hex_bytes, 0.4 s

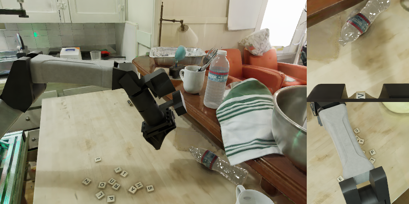R 25 399 473, 51 86 3, -2 4 -100, 15. Camera 482, 2 46 89, 100 -4 0

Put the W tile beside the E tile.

5DC87269469D76C951E41
